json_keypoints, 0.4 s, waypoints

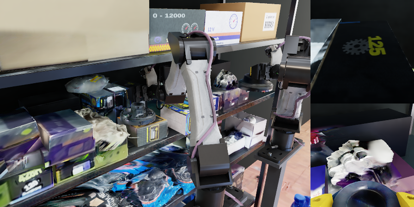R 206 -392 208, 94 -32 -12, -32 -95 -1, 52. L 520 -4 126, 99 8 -14, 8 -100 -1, 87. Camera -245 586 420, 70 -63 -34, -67 -74 0
{"right": {"points": [93.6, -354.0, 221.9, 218.0, -358.6, 208.1, 194.8, -426.3, 207.1]}, "left": {"points": [401.4, -12.9, 143.7, 523.9, -57.1, 125.8, 515.6, 50.0, 126.8]}}

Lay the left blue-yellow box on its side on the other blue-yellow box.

{"right": {"points": [93.6, -354.0, 221.9, 215.2, -366.6, 208.0, 197.5, -418.3, 207.2]}, "left": {"points": [400.7, -12.8, 143.0, 523.1, -56.7, 124.3, 514.9, 49.9, 125.9]}}
